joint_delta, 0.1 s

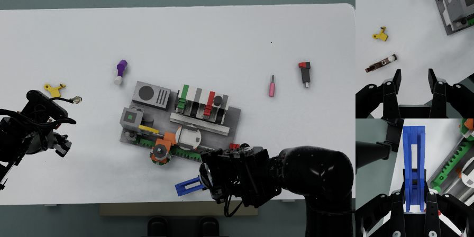R joints 106 2 -39 92 79 -33 -19, 265 -63 85, -1 0 -100, 96 29 -1, 33. L joints -125 47 64 -94 71 -33 -15, 374 326 198, 23 -6 -97, -60 -79 -9, 50. Camera 186 27 1243, 21 0 -98, -1 -100 0

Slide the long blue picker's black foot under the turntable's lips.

R564469473511396582402467 L532560492422530621531502
